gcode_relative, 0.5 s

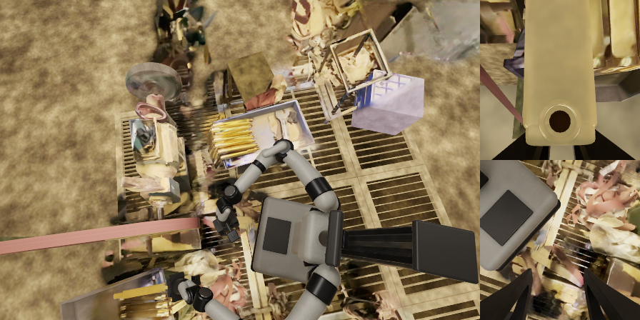R 355 40 601, -33 37 -87, 74 67 1, 49. L 569 326 609, 65 28 -70, -39 92 0, 18. Camera 305 63 1779, 6 -30 -95, -98 -21 0

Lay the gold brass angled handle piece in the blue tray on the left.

T1 G91 G1 X-0.3 Y0.0 Z-0.4 A0.0 B0.0 C0.0 S50.2
T2 G91 G1 X24.6 Y-0.6 Z-5.0 A0.2 B0.2 C1.3 S0.0
